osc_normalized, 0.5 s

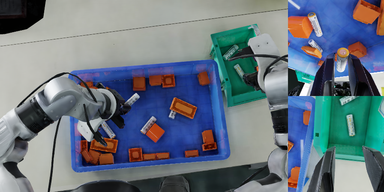R 317 -317 114, 35 9 -93, 26 -97 0, 33. L 279 -14 84, 15 -44 -89, 78 60 -17, 14. Camera 75 -42 932, 26 -2 -97, -9 -100 0

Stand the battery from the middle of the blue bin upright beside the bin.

[0.025, -0.082, 0.020, 0.012, -0.046, -0.053, 0.17, 0.057, 0.128, 0.079, -0.279, 0.297, 0.399, 1.00]
